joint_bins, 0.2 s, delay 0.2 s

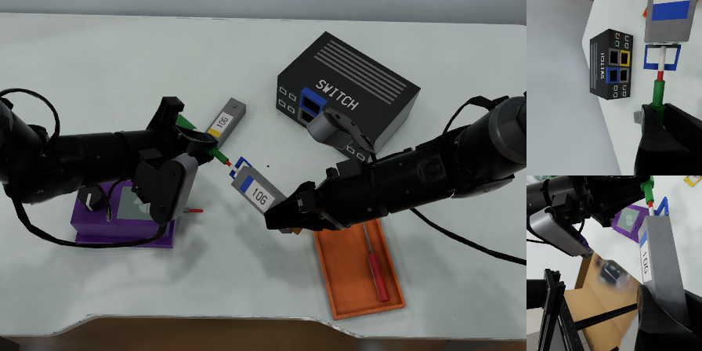R joints 21 119 -40 -83 -53 89, 238 -28 166, -2 83 -56, 33 -53 -78, 24. L joints -16 124 -40 48 -51 69, 344 70 152, 44 -72 -54, -47 33 -82, 15. Camera 1 0 707, 48 -1 -88, 0 -100 1

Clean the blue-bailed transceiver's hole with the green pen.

128 128 128 128 128 128 0 123 127 131 121 127 130 0
